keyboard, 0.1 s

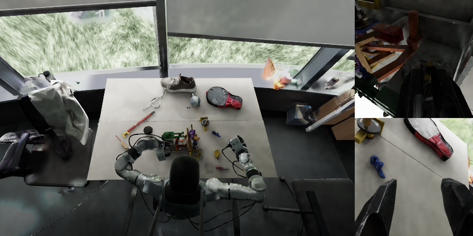R 357 996 378, -10 43 90, 81 -48 32, 46. L -39 1053 356, 43 86 28, -89 46 -3, 8. Camera 1154, 2 89 46, 100 -2 0

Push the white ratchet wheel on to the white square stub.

R> x1 L> z13
